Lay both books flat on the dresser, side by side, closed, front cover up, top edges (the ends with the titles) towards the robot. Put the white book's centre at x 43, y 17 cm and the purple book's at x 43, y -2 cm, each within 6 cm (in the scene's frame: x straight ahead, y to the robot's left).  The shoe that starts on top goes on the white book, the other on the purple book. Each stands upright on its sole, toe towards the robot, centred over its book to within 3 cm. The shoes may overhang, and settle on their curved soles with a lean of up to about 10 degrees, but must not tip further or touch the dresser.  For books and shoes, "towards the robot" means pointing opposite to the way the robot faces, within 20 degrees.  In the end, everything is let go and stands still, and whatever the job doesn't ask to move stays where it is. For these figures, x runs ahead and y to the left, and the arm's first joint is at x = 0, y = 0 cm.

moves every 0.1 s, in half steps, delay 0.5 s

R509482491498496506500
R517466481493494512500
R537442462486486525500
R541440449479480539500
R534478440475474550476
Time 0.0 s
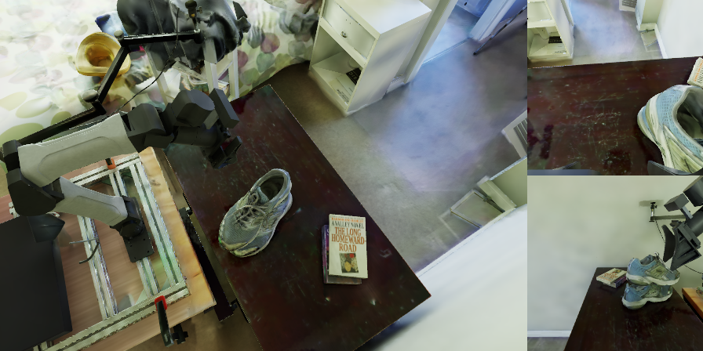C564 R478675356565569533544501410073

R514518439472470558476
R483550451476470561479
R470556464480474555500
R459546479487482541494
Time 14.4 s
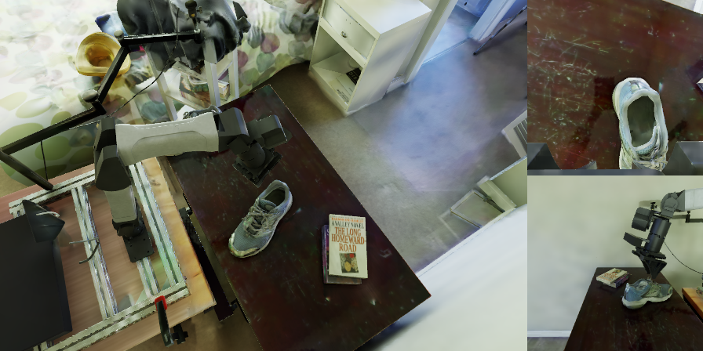C564 R494694341525596515573491433038

R502492500
R502492500
R502496498
hold
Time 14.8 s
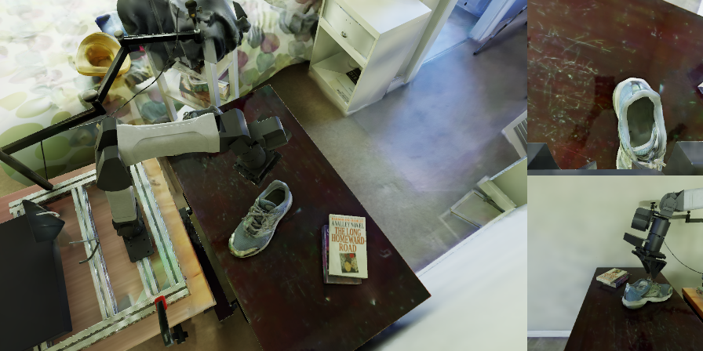C564 R494693341524596516576492435038

R498504498
hold
hold
hold
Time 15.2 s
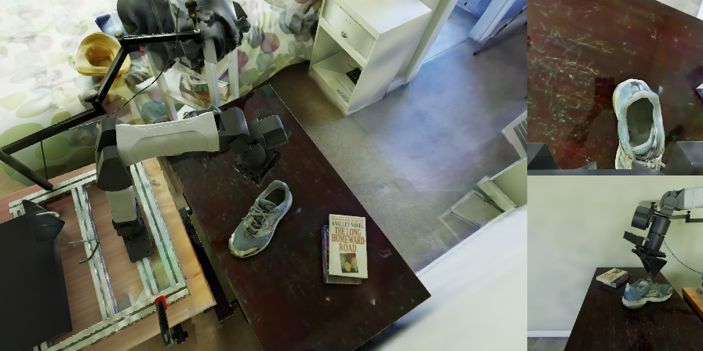C564 R494692341524596516577491436038

R512518503502498500500
R526534506502496498500
R541560511502492494500
R555580514503490492500
R545588511503492492500
R538586509503494492500
R526578506503498492500
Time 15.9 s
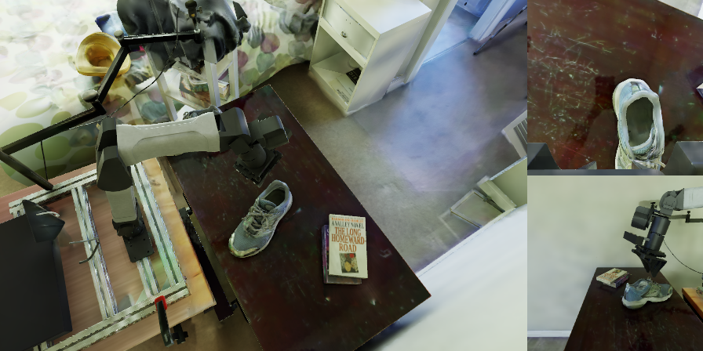C564 R495693341524596517577492437038

R524572506503498490500
R522558507503500490500
R520546505503500492500
R518526505503500492500
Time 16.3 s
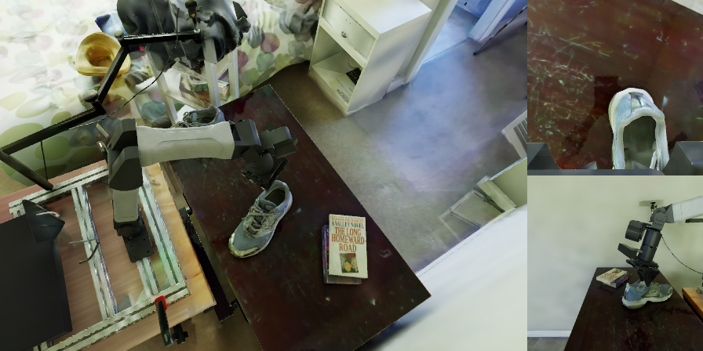C564 R499705342522596518579493439038

R516512505503500492500
R510506503502500494500
R504506502
R502506500
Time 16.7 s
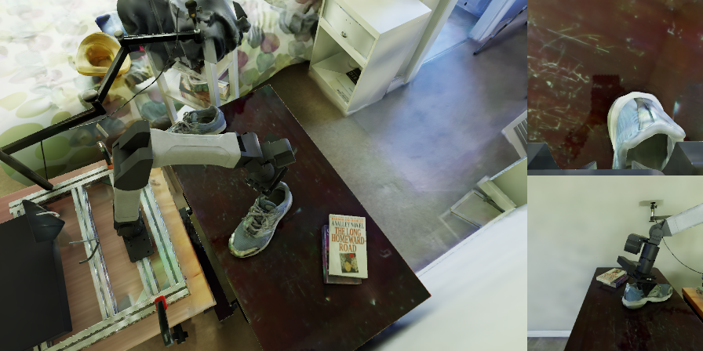C564 R500716342522596518580493440038

R500504500
R500500500500500498461
R502498500500500498461
R500498500500500500474
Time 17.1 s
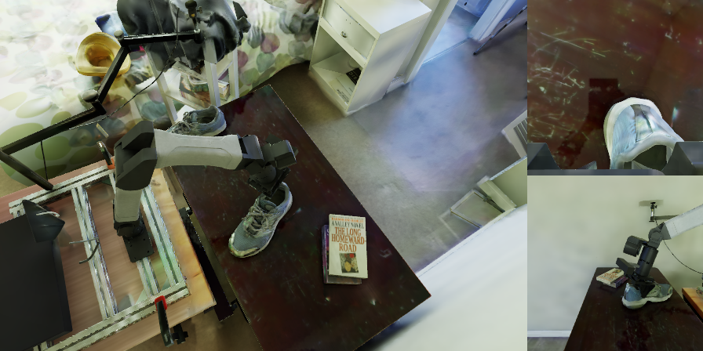C564 R502717343525595519579491440038

R498498500500500500490
R500496500500500500491
R498498500500500500491
R496478496
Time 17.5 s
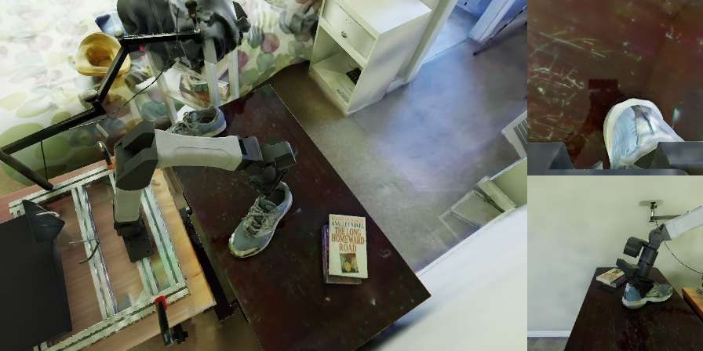C564 R502719343525595519579491440017

R495460492
R491438487
R489416483
R497410486
R505410490501500490491
R508426495501498488491
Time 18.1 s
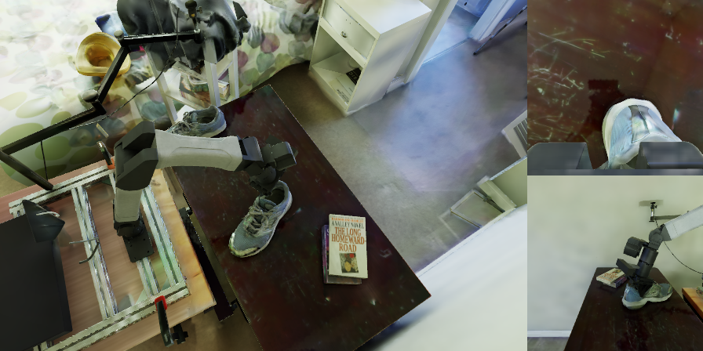C564 R502719343525595519579491440009

R506444496501498490491
R506456496499498490491
R508458497499500490491
R512458499501500488491
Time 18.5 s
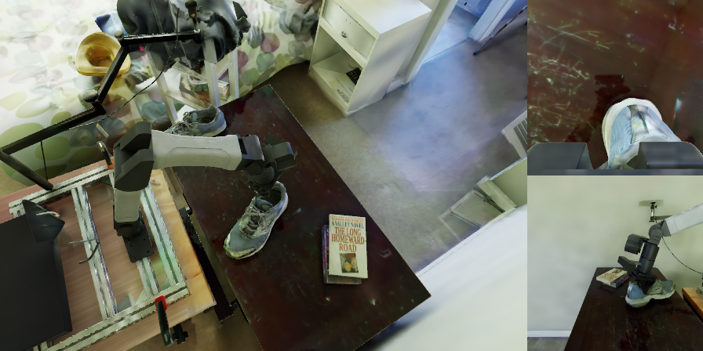C564 R500714341521596519579495439009

R512458499501500488491
R512460499501500488491
R512468499501500490491
R508482499
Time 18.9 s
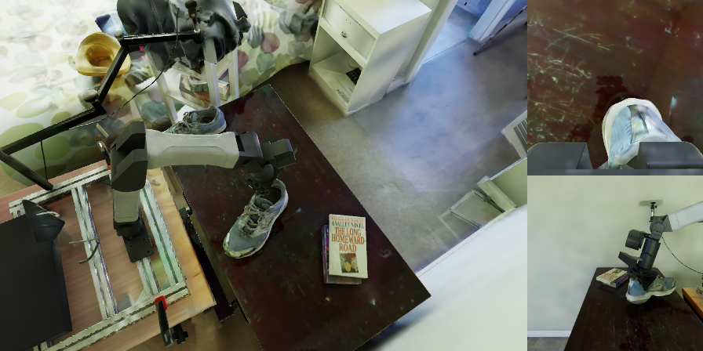C564 R499711341521596519580495440009

hold
R498510498
R496510498
R498510498
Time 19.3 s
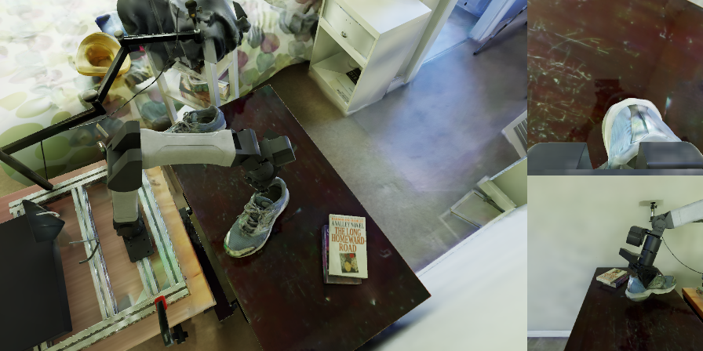C564 R500707341524595520580493440009

R498510500
R498510500
R498510500
R498510500
R498510500
R498510500
R476510506498490502491
R455512513498478502491
R412512526498456502491
R385494538500438498491
R374478554505426492491
R376474560507420490491
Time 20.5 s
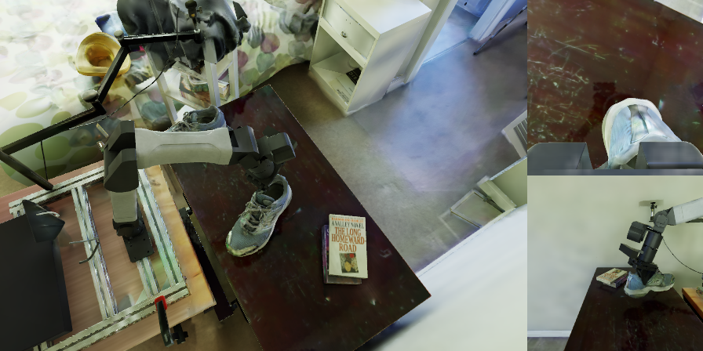C564 R501705341526594521580491440009

R374484558507420492491
R368494553504420496491
R362500549504420500491
R361502547504420500491
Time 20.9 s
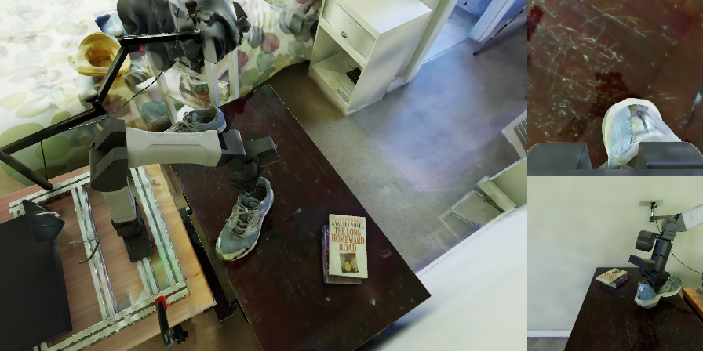C564 R486710342516597521590494457009

R371502544504426500491
R381502540504432500491
R412518528504450502491
R439534520504466502491
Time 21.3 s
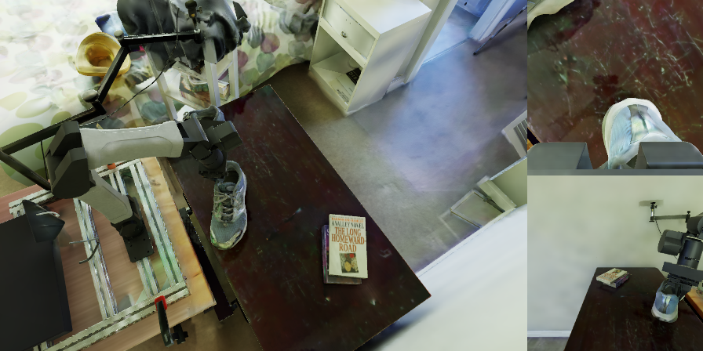C564 R465709350508596527600492496009

R467540512502482500491
R489536511504492498491
R505516516508496495491
R511504519508496495491
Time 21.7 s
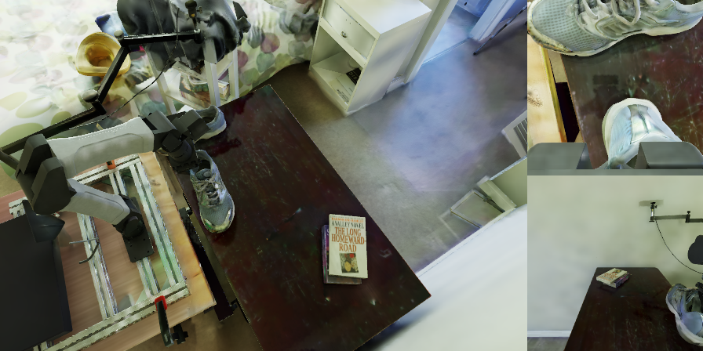C564 R445710356497596528594493534009

R509500517508496495491
R505500512506498496491
R501500510
R501500508
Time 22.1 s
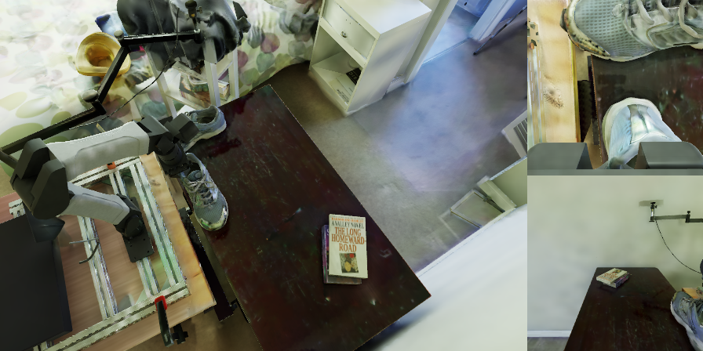C564 R438716356491596526590497543009

R500506506
R500512506
R498510504
R498504504
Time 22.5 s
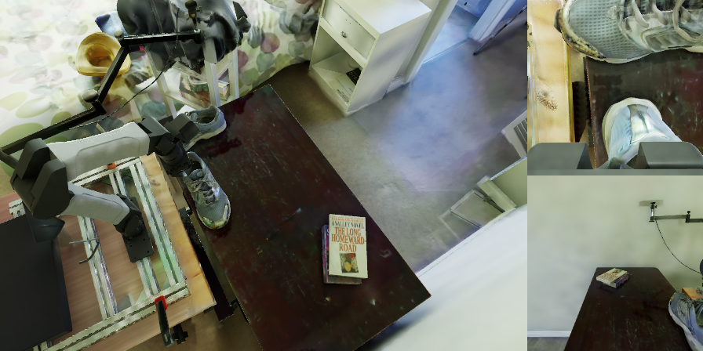C564 R439716357493596528590494544009

R500500506502498500525
R500500506502498500525
R498500504500498500523
R496500502
